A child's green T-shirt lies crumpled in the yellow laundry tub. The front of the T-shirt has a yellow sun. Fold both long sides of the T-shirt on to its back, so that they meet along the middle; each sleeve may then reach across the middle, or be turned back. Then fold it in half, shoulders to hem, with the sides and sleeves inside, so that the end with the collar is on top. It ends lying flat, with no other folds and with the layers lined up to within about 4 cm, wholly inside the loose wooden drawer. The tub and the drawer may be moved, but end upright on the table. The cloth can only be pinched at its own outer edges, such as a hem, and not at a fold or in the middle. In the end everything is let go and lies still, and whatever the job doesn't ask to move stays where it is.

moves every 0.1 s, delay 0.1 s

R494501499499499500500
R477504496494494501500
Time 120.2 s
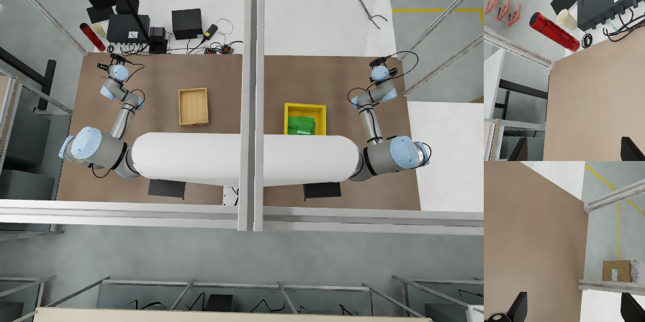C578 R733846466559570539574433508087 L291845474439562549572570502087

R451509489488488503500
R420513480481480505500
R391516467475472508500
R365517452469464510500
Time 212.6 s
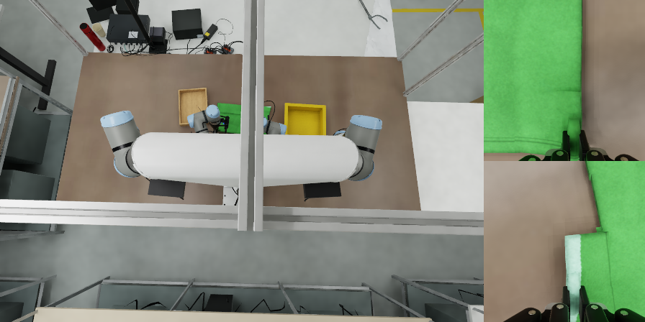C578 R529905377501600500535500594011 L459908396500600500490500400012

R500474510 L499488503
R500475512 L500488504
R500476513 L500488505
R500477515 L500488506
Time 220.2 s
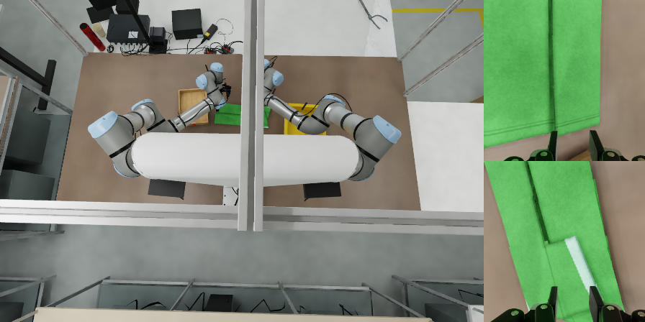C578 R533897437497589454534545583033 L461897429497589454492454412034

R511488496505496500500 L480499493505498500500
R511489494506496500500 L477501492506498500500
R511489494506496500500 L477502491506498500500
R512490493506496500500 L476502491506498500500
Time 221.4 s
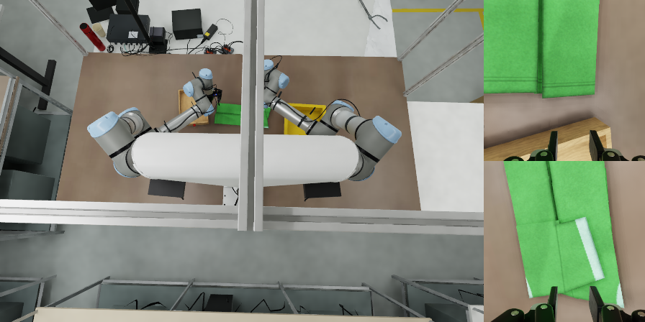C578 R539887434500594467525532591033 L445897424499594467496467406034

R509492492505496500500 L480503490505498500500
R509492492505496500500 L480503490505498500500
R509492492505496500500 L480503489505498500500
R510492492505496501500 L479503489505498500500
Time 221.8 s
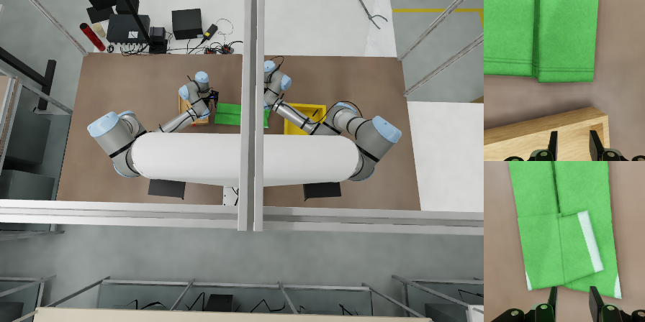C578 R541885433500596471522528593033 L441897422500596471498471404034

R510491492506496501500 L478503489505498500500
R510491492506496501500 L478503489505498500500
R510491492506496500500 L477504489506498500500
R510491492506496500500 L477504489506498500500
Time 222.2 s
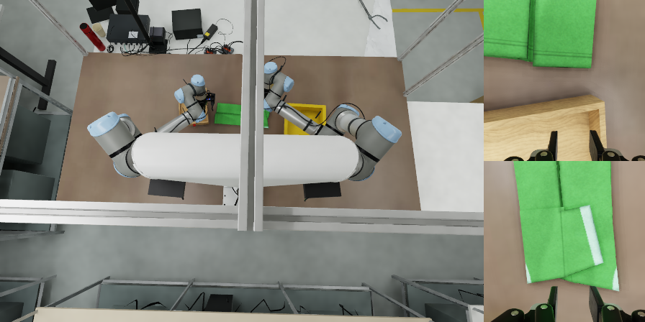C578 R544882432500597476519524595033 L436897420500597476500476403034

R509492492505497500500 L480503490505498500500
R509492492505497500500 L480503490505498500500
R509492492505496500500 L480503490505498500500
R510491492505496500500 L479503489505498501500
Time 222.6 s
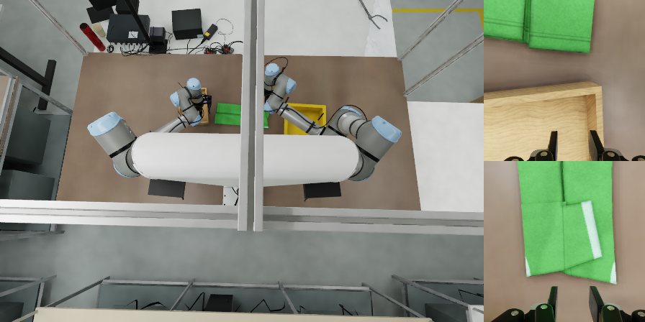C578 R546880430501598480516519597033 L431898417500598480502480402034

R510491492506496500500 L478503489506498501500
R510491492506496500500 L478503489506498500500
R510490492506496500500 L478503489506498500500
R510491492506496500500 L478503489506498500500
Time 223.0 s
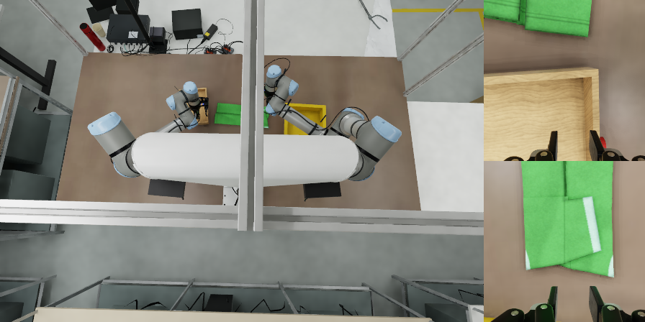C578 R548877429501599485513514598033 L426898415500599485503485401034

R509492493505496501500 L480503490505498500500
R509492493505496500500 L481502490505498500500
R508493493504497501500 L483502491504498500500
R507494494504497500500 L484502492504498500500
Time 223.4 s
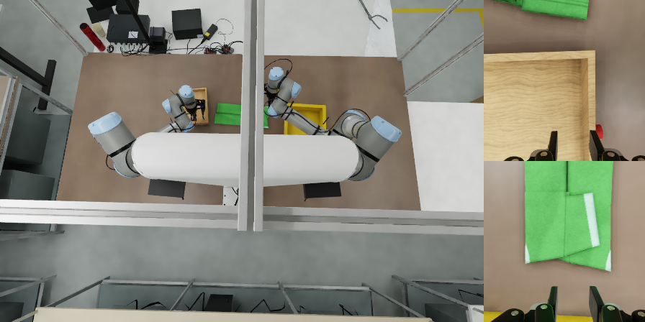C578 R551874428501600490510510599033 L421899413500600490505490401034

R506494494504497500500 L485502492503499500500
R506495495503497500500 L487502493503499500500
R505496495503497500500 L488502493503499500500
R505496495503498500500 L489502494
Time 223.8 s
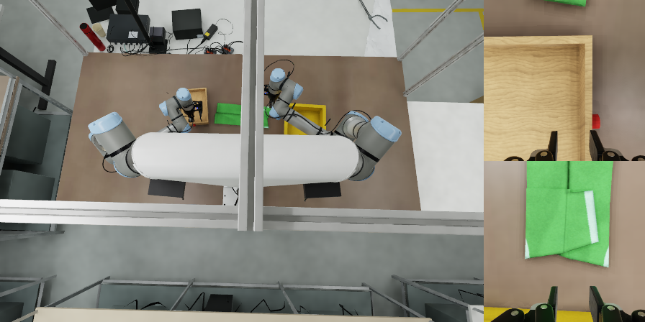C578 R552872426501600494507506600033 L417899411501600494507494400034

R504497495 L490502494502499500500
R504498496502498500500 L491502494502499500500
R503498496 L492502495
R503499496502499500500 L493502495502500500500
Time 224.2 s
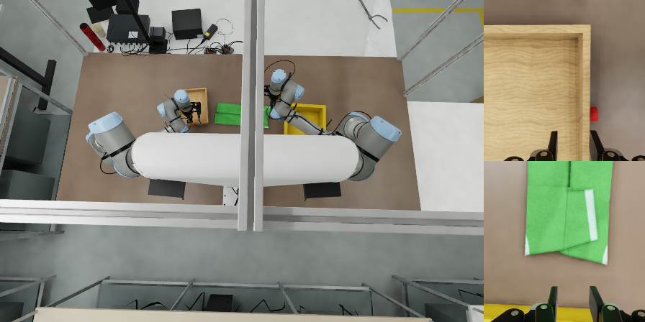C578 R553871426501600496506504600033 L415899410501600496508496400034

R503499496 L493502496
R503499497502499500500 L494502496
R503499497 L495502496501500500500
R502500497 L495502496
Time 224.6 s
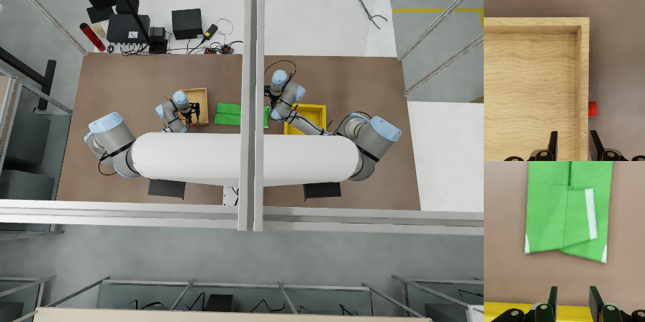C578 R554870425501600497505502600033 L413899410501600497508497400034

R502500497 L496502496501499500500
R502500497501499500500 L496502497
R502500497 L496502497
R502500497 L496501497501500501500
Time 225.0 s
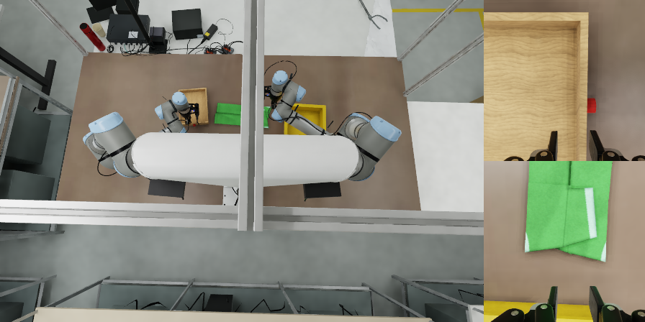C578 R554869425500600498505502600033 L412899409501600498508498400034

R501500498 L496501497
R501500498501499500500 L496501497
R501500498 L496502496501500500500
R502500498 L496502496
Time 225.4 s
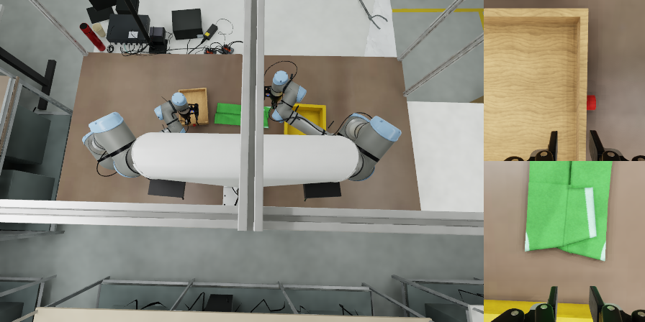C578 R555869425500600499504501600033 L411899409500600499509499400034

R502501497501499500500 L496502496
R502501497 L497502497
R501501498 L498501497
R500502498 L499501498
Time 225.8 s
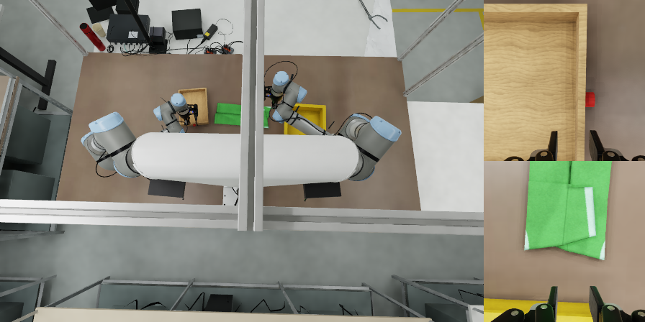C578 R555868425500600500503500600033 L410899408501600500509500400034

R500502498 L500501498
R500502498 L500501498
R500502498 L500501498
hold
hold
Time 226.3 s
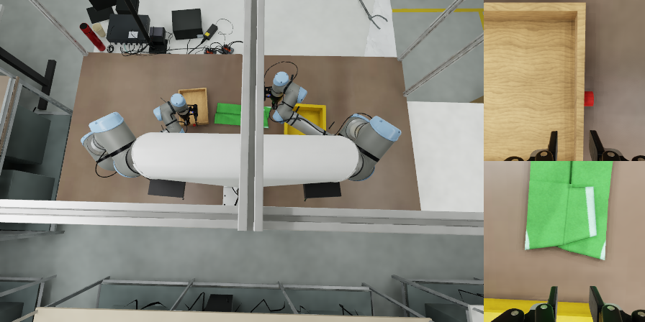C578 R555869424500600500503500600033 L410900408500600500509500400034

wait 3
L500504500
L499508500
L499511499
L498513499
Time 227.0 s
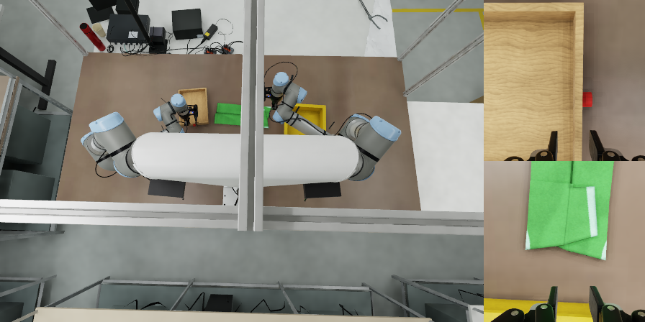C578 R555869424500600500503500600033 L410900408501600500508500400034

L498512499
L498512499
L498511499
L498510499
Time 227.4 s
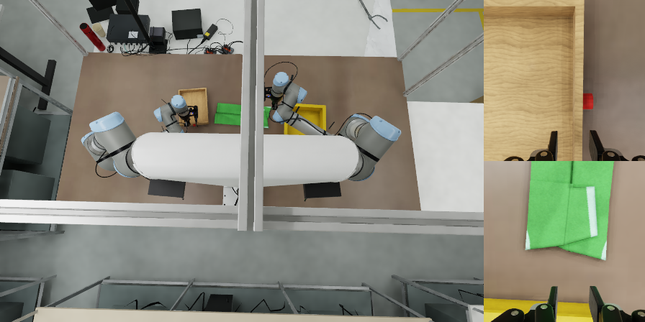C578 R555869424500600500503500600033 L410903407501600500508500400034

L498509499
L498509500
L498508500
L499507500
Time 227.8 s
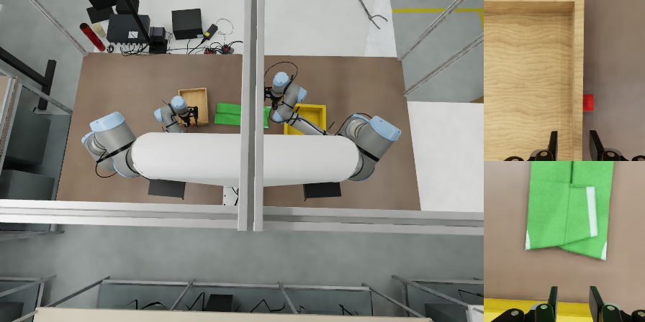C578 R555869424500600500503500600033 L409905407501600500508500400034

L499506500
L499506500
L499505500
L499505500
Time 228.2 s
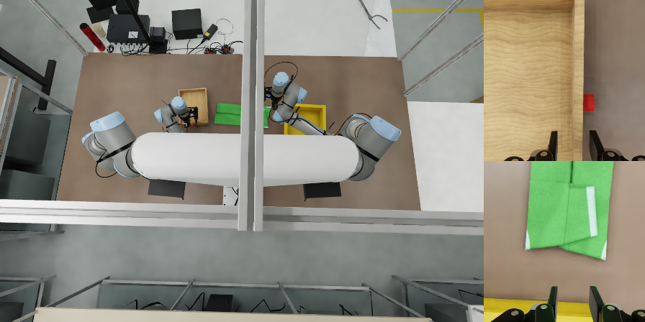C578 R555869424500600500503500600033 L409907407501600500508499400034

L500505500
L500505500
L500505500
L500505500
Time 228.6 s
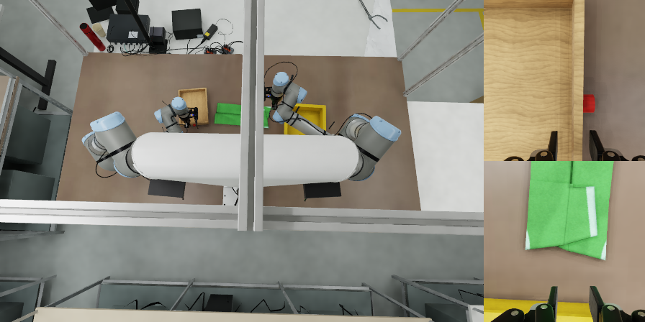C578 R555869424500600500503500600033 L409908407501600500508499400034

L499505500
L499505500
L499504500
L499503500
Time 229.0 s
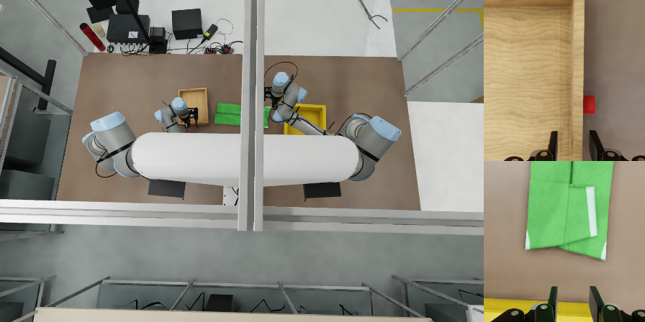C578 R555869424500600500503500600033 L409909407501600500508500400034

L500503500
hold
L500501500501500500466
L500501501501500500466
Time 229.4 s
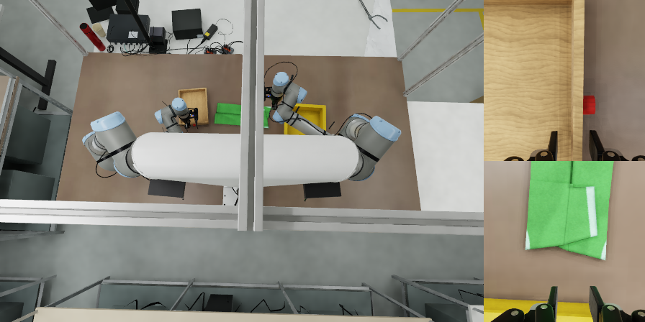C578 R555869424500600500503500600033 L409909406500600500509500400034

L500500501501500500466
hold
L499500500500500500480
L500499500500500500491
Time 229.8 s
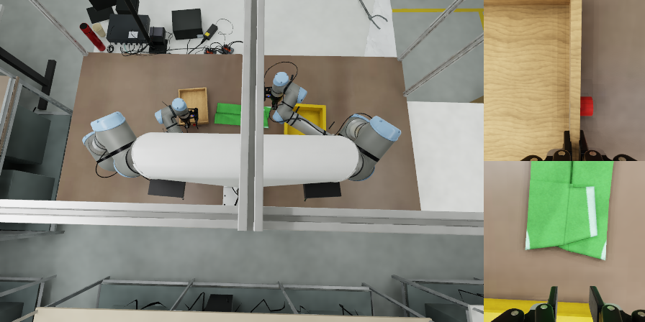C578 R555869424500600500503500600033 L409910407501600500509500400009

L500499500500500500490
L500499500500500500490
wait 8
L500494500
L500488500
L500486500
L501488503500493500490
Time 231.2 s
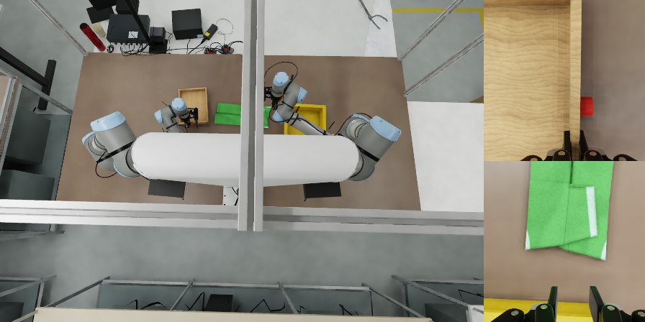C578 R555869424500600500503500600033 L409908407501600501508500400009

L503492506499486500490
L505496509499479500490
L507498511500475500490
L507500512500472501490
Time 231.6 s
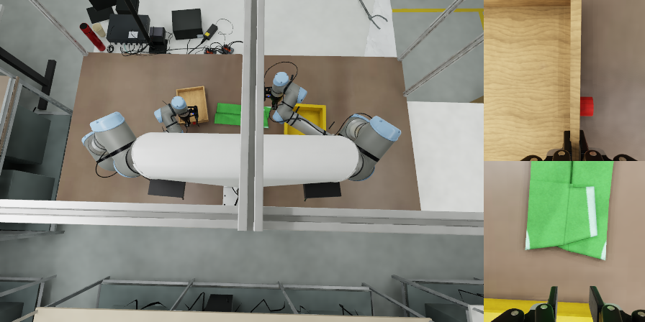C578 R555869424500600500503500600033 L410906408501600500518500402009

L507500512500471501490
L507500513500470501490
L507500513500470500490
L507501513500470500490
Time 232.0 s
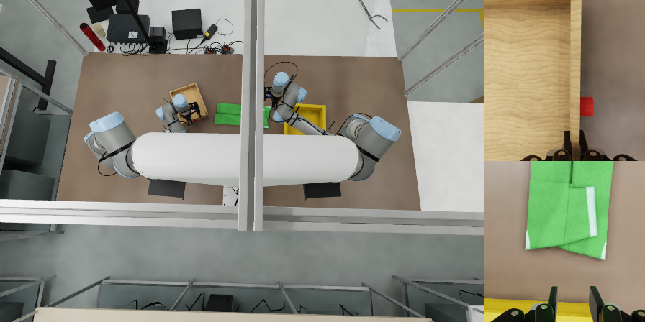C578 R555869424500600500503500600033 L411906411500600500540500408009

L507501513500470500490
L507501513500470500490
L507501513500470500490
L511501511500473500490
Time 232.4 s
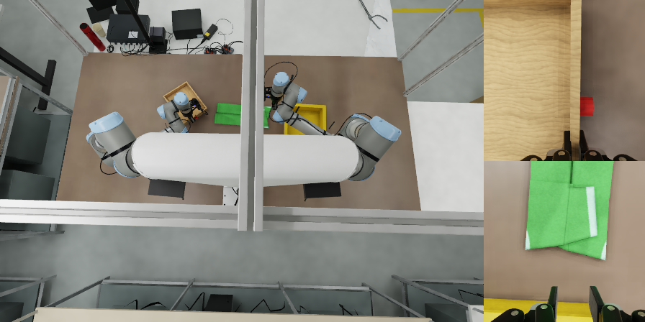C578 R555869424500600500503500600033 L413906414500600500562500421009

L515501510500476500490
L519502508500478500490
L519502507500482500490
L521502506500483500490
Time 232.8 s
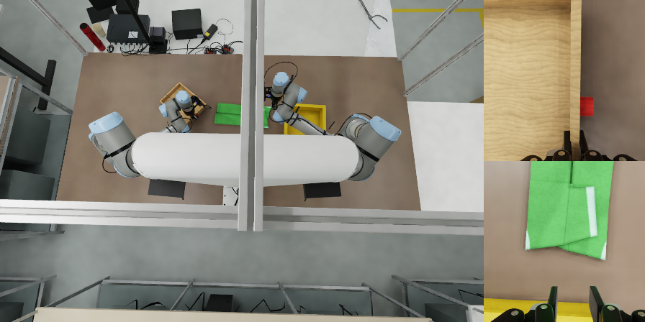C578 R555869424500600500503500600033 L417906417500600501578500438009

L522503505499483500490
L523503505499483500490
L522503505499484500490
L522503504500484500490
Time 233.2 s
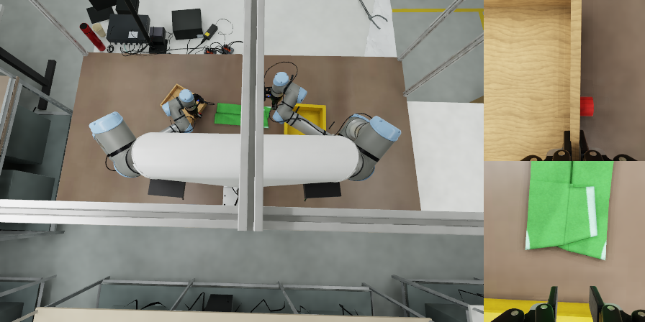C578 R555869424500600500503500600033 L421906418500600501585500448009

L522503504500484501490
L523503504500483501490
L521503505500485501490
L522503505500484500490
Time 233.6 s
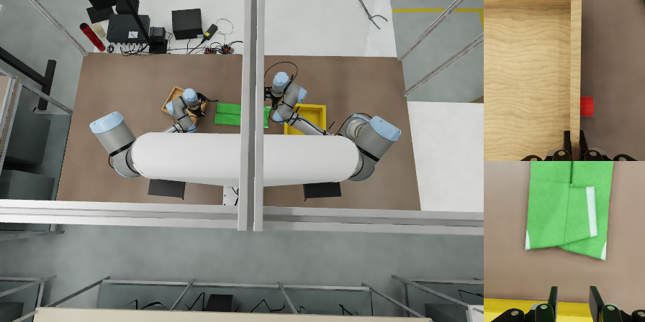C578 R555869424500600500503500600033 L427906420500600500592500460009

L522503505500484500490
L523503505500483500490
L522503504500484500490
L522503504500484500490
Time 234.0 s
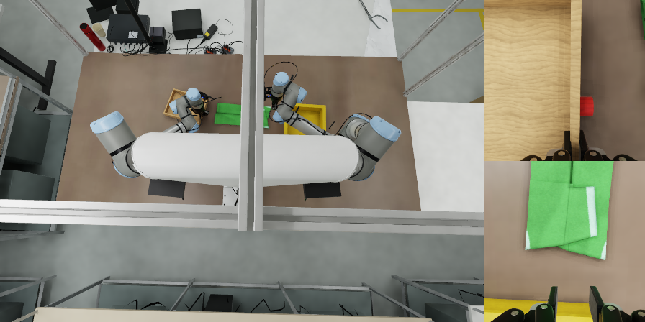C578 R555869424500600500503500600033 L432906421500600501596500472009

L523503505500484500490
L523503505500484500490
L522503505499485500490
L516507503499489501490
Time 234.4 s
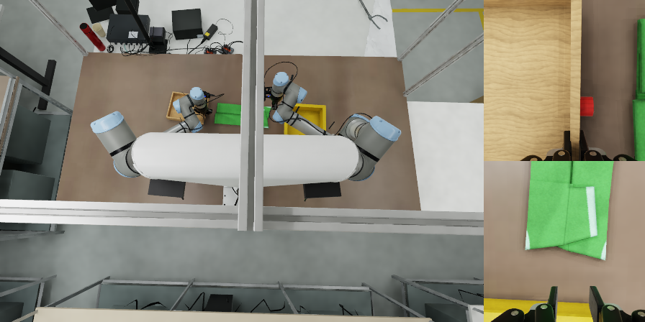C578 R555869424500600500503500600033 L437907423500600501599500485009

L511511501499492501490
L506510499500496501522
L503508499500498500522
L502505499500499500522
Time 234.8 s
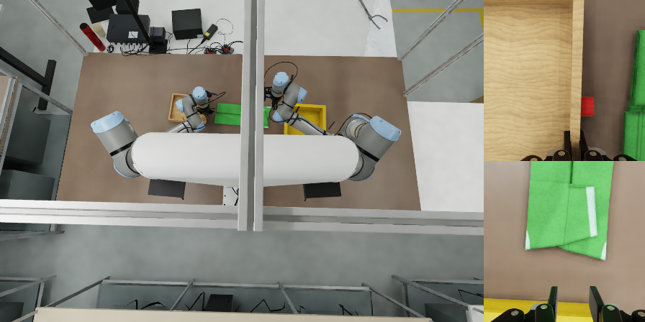C578 R555869424500600500503500600033 L440908424500600500600500493009

L502503499500499500522
L501503499500500500513
L501502498
L501502499
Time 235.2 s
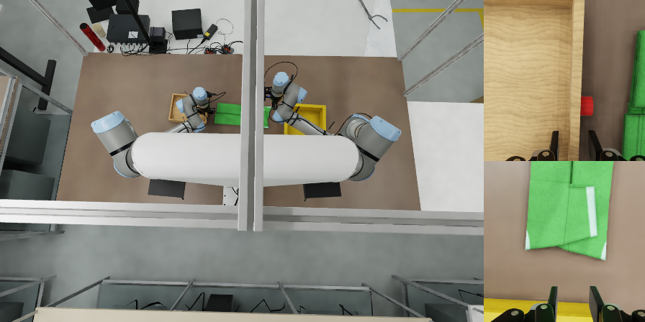C578 R555869424500600500503500600033 L440909424500600501600500494031

hold
hold
hold
hold
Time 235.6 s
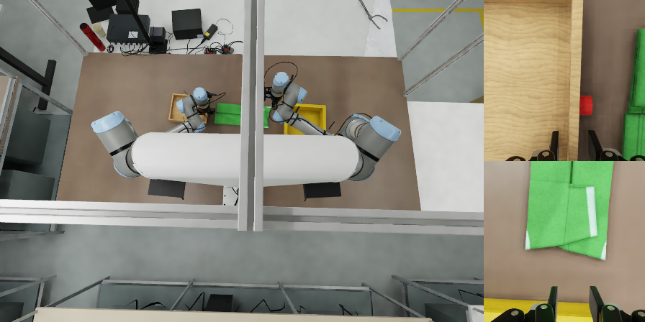C578 R555869424500600500503500600033 L441909423500600500600500493031

hold
L500494500
L499488500
L499482500
L499477500
L498475501
L498475501
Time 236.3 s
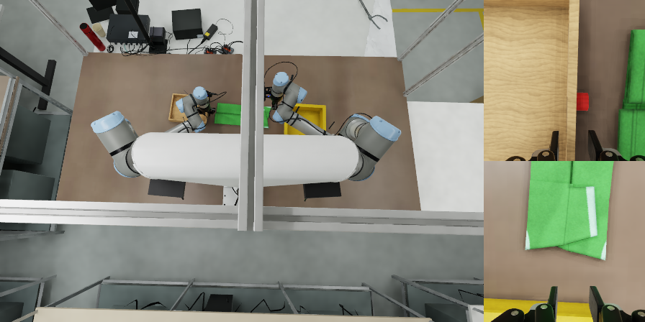C578 R555869424500600500503500600033 L441905423500600500600500493031

L504482503
L510488505
L515494507
L519497508
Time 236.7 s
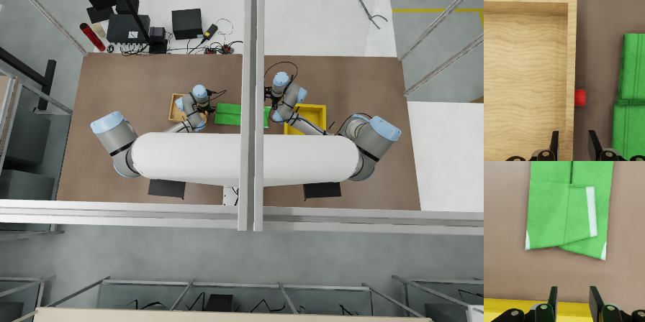C578 R555869424500600500503500600033 L442902424500600500600500493031

L518500509
L517501508500501500500
L516501507
L515501506
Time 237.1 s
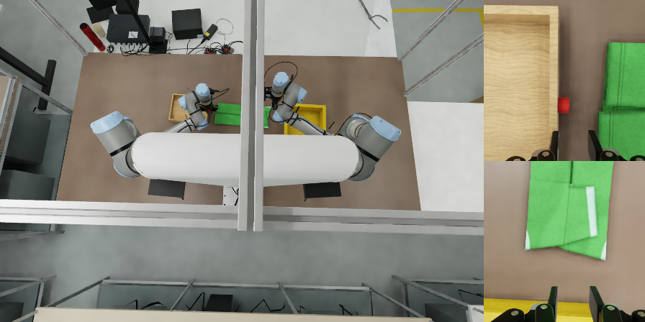C578 R555869424500600500503500600033 L446901426500600501600500493031

L513501505
L512501505
L511501504
L510501504
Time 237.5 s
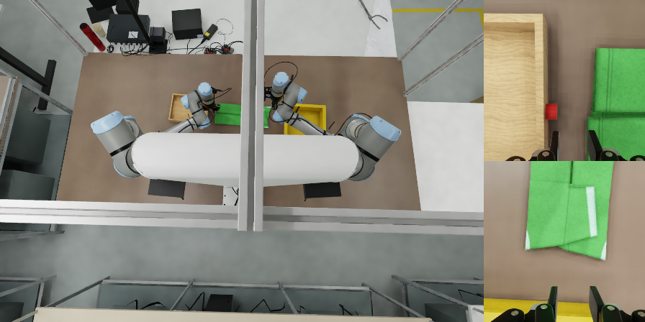C578 R555869424500600500503500600033 L449902427500600501600500492031

L509501504
L509501503
L508501503
L507501503
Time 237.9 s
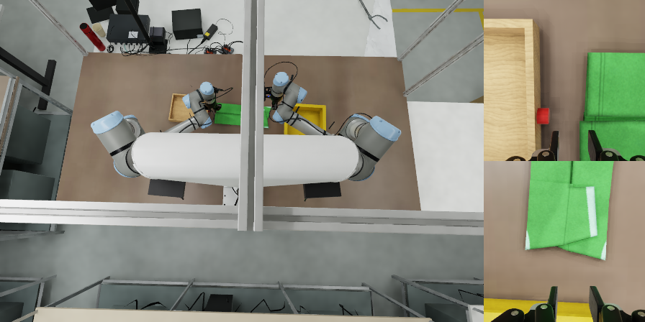C578 R555869424500600500503500600033 L452902428500600501600500492031

L506501503500501500500
L505501502
L505501502
L505500502
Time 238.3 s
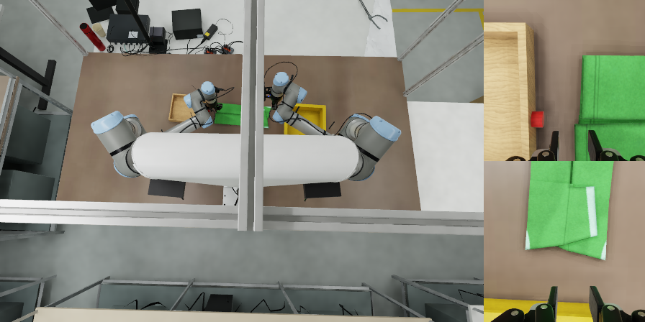C578 R555869424500600500503500600033 L453902429500600501600500492031

L505500502
L504500502
L504500501
L504500501
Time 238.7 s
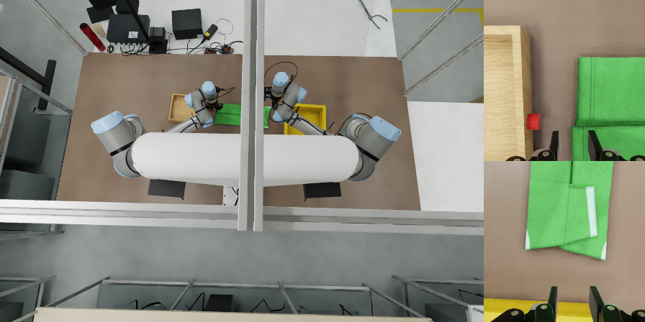C578 R555869424500600500503500600033 L454902429500600501600500491031

L504500501
L504501502
L504501502
L504501502
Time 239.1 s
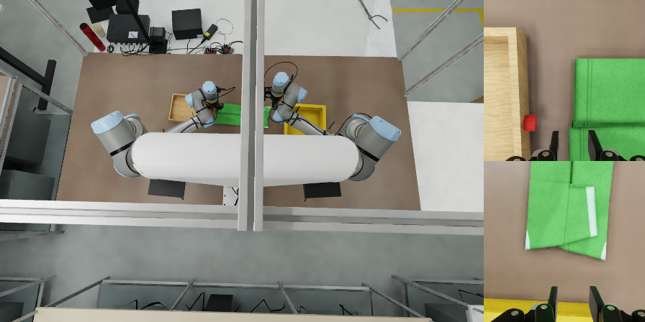C578 R555869424500600500503500600033 L455902430500600501600500491031

L503500501
L503500501
hold
hold
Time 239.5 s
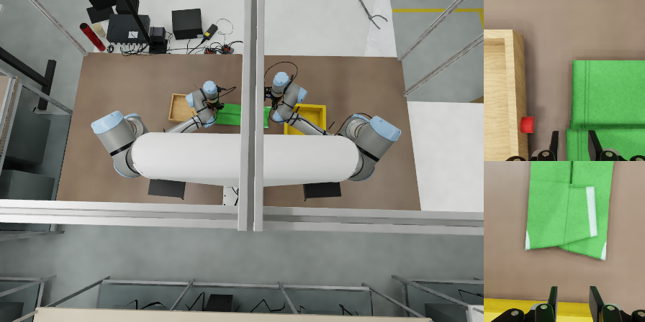C578 R555869424500600500503500600033 L456902430500600501600500491031

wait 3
L499506499
L499512498
L499517497
L498521496
L498523495
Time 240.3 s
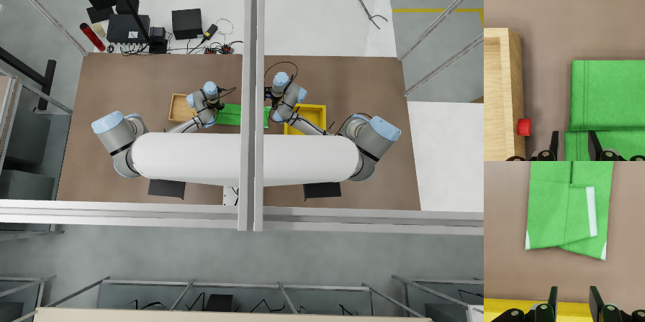C578 R555869424500600500503500600033 L457904430500600501600500491031

L497525495
L497522496
L498516497
L498510498
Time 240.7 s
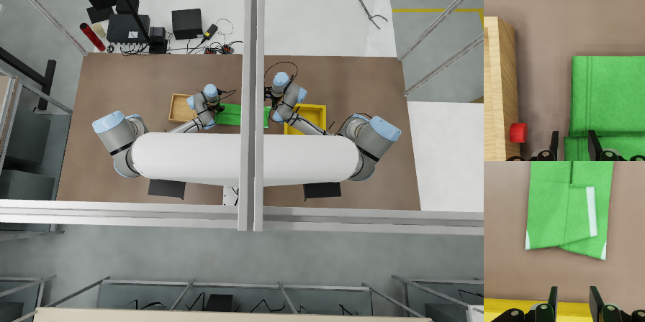C578 R555869424500600500503500600033 L456910429500600501600500491031

L498506499500500500468
L498503499500500500468
L498502499500500500468
hold
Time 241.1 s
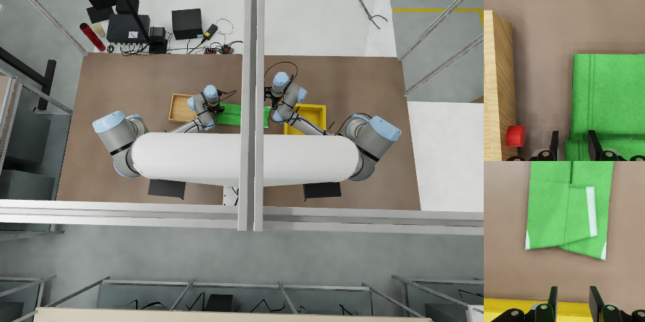C578 R555869424500600500503500600033 L456912429500600501600500491018

L498500499499500501482
L498500499499500501488
L499500500499500501488
L499500500499500500488
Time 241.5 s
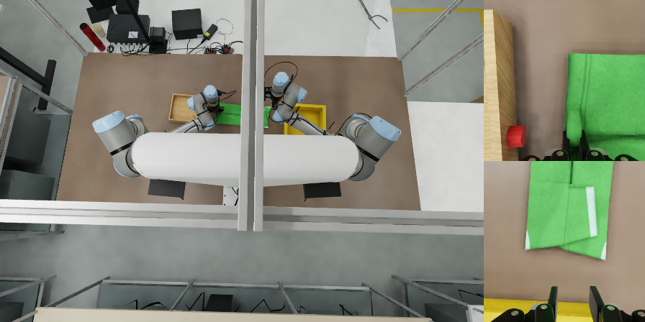C578 R555869424500600500503500600033 L456912428500600501600500491012

hold
hold
hold
hold
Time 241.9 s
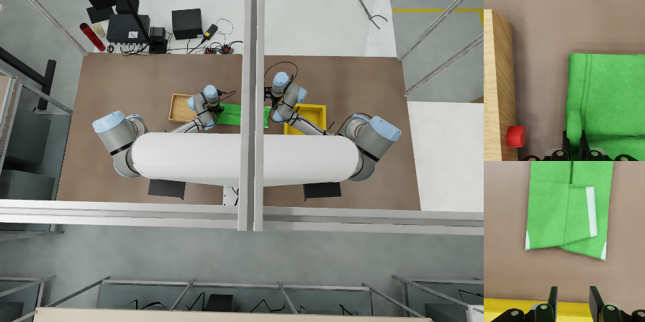C578 R555869424500600500503500600033 L456912428500600500600500491012

L497494500
L495488500
L493482501
L493477502
